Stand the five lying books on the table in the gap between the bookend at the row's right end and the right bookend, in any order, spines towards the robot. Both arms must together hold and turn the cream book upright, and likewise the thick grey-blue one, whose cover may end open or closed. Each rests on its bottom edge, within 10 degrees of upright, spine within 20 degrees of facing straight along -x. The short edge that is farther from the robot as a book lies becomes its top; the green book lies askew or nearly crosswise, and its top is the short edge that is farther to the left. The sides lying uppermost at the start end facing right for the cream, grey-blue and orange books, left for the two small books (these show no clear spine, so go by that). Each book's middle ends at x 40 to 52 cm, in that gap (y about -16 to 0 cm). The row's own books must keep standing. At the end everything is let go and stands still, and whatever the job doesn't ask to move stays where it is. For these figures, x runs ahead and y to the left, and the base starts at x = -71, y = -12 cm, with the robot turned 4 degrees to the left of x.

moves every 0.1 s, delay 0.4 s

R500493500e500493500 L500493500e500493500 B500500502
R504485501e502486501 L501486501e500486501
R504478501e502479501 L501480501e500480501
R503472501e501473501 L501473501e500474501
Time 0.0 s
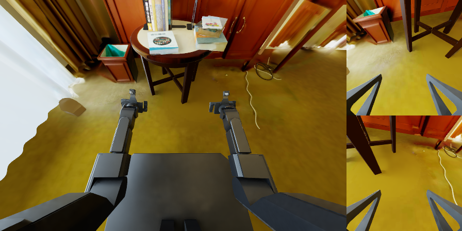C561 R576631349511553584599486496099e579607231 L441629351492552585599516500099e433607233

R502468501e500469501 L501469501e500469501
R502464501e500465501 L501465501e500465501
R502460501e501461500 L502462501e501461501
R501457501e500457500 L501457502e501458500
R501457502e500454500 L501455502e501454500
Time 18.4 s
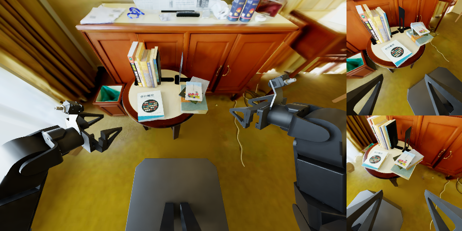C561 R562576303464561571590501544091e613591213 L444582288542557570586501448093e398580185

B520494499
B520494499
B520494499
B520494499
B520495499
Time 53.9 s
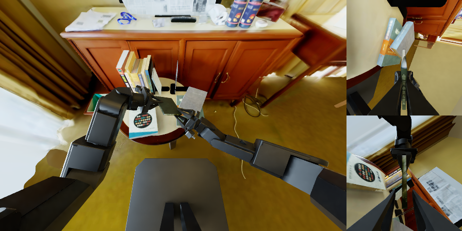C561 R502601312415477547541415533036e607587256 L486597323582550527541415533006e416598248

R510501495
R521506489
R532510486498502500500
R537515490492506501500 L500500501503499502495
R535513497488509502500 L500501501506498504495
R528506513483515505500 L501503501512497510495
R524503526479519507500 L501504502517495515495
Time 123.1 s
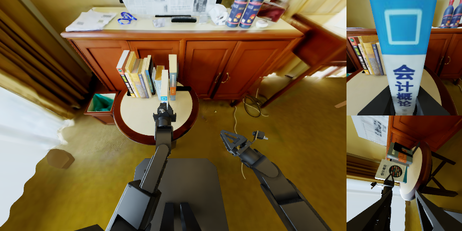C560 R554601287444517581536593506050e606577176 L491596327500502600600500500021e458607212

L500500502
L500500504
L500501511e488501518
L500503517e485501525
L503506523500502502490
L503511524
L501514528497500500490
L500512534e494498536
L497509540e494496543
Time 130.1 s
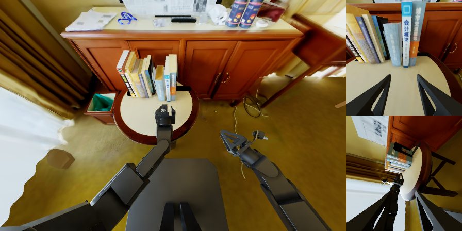C560 R554601287444517581536593506050e606577176 L491614332500519598600501500058e441606229

L501495500
L501497500
L500497500
hold
hold
hold
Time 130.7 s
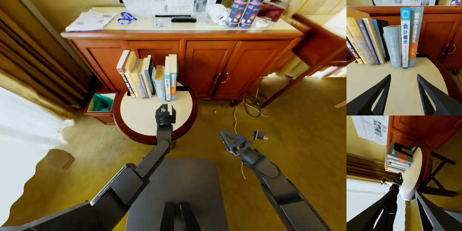C560 R554601287444517581536593506050e606577176 L491613331500518598600500500058e442606229

hold
hold
hold
hold
hold
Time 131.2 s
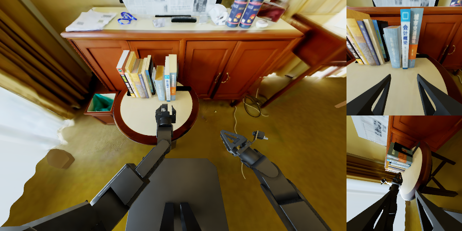C560 R554601287444517581536593506050e606577176 L491612331500517598600500500058e442606229

hold
hold
hold
hold
hold
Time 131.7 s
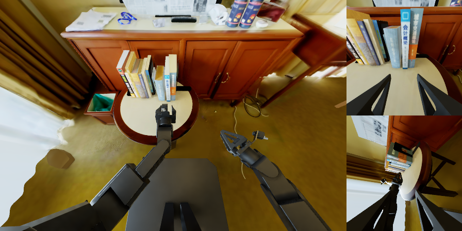C560 R554601287444517581536593506050e606577176 L491612331500517598600500500058e441606229

hold
hold
hold
hold
hold
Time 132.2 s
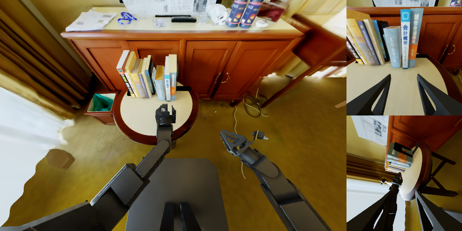C560 R554601287444517581536593506050e606577176 L491612331500517598600500500058e441606229

done
